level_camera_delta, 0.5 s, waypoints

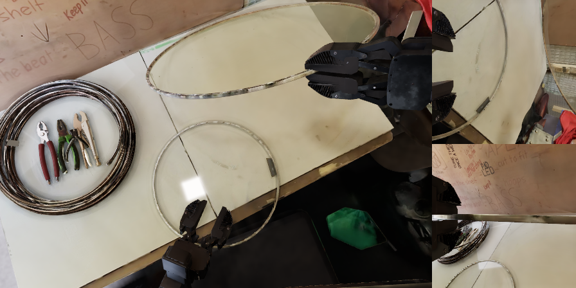R 159 417 232, -77 54 35, 26 76 -59, 7. L -10 704 20, 36 46 81, 93 -16 -32, 41. Camera 764, -1 97 25, 100 1 0

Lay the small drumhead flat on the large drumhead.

R500500500500500500493 L522491445487473445503
